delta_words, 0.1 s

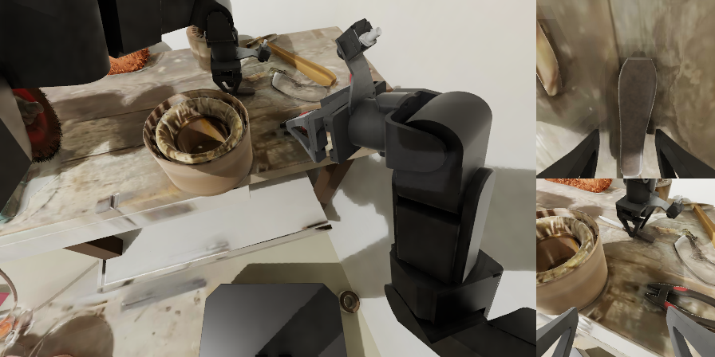R 66 240 253, -57 49 66, 76 1 65, 74. L -97 377 494, 1 100 0, 12 0 -99, 46. Base. Camera 392, 1 86 50, 100 -1 0

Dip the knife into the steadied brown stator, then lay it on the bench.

R open 1 L down 2 near 1 tipaway 0 open 1 B500500500
